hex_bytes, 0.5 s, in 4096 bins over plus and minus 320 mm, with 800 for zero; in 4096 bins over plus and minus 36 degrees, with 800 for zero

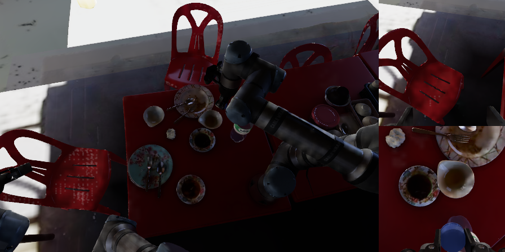R 149 795 473, 1 100 -1, 59 0 81, 31. L -544 657 146, -24 86 45, 90 3 43, 88. Camera 1084, 0 91 42, 100 0 0

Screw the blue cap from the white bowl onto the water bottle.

67F8BD6F47FE7FC8FAFF3800800800800800800000
